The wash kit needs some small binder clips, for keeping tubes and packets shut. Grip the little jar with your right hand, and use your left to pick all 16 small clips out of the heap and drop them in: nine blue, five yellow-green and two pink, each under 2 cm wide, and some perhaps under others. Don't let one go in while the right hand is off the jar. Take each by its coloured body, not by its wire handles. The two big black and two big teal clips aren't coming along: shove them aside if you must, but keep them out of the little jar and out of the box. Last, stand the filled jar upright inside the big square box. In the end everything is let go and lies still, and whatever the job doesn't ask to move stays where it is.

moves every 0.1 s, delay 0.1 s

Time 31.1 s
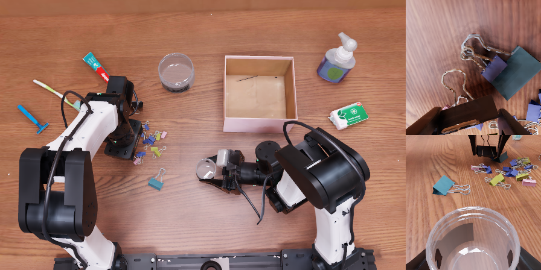C571 R501721301406531514515500599050 L456722310500600494522506597044

L500472504508500500500
L500479505506500500500
L500485503504500500500
L500488503503500500500
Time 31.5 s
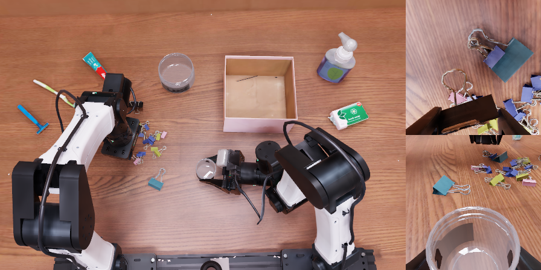C571 R501721301406531514515500599050 L456718310500600497522503598044

L500488504504500500500
L500488505504500500500
L500488505504500500500
L500490505504500500500
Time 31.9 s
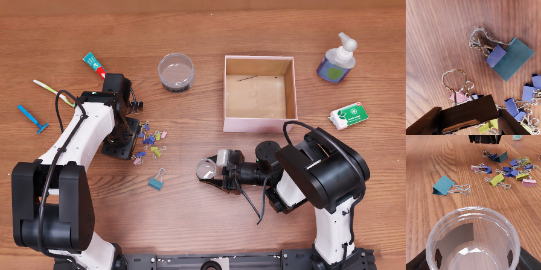C571 R501721301406531514515500599050 L456717310500600498522502598044

L500492505503500500500
L500495504
L500498502
hold
